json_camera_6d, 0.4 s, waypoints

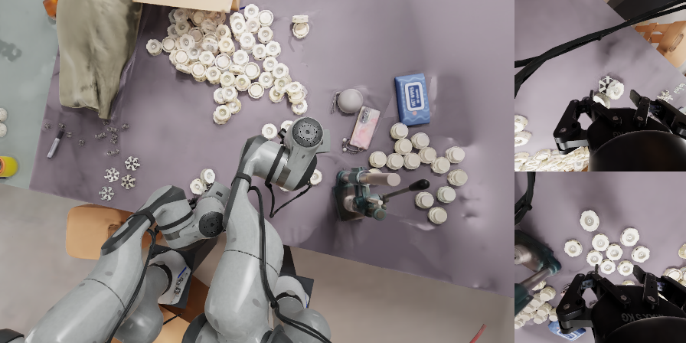R 131 -83 876, 6 1 100, -74 -67 5, 77. L -199 94 959, -24 -12 96, -95 24 -21, 84. Camera 1025, -6 -1 -100
{"right": {"position": [0.131, -0.083, 0.876], "rotation": [-0.674, 0.738, 0.032, -0.737, -0.674, 0.049], "gripper": 0.077}, "left": {"position": [-0.199, 0.094, 0.959], "rotation": [0.208, 0.962, 0.175, -0.948, 0.243, -0.208], "gripper": 0.084}}

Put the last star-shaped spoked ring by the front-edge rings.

{"right": {"position": [0.133, -0.083, 0.876], "rotation": [-0.675, 0.737, 0.033, -0.735, -0.676, 0.052], "gripper": 0.078}, "left": {"position": [-0.213, 0.082, 1.015], "rotation": [0.214, 0.961, 0.177, -0.946, 0.249, -0.208], "gripper": 0.043}}
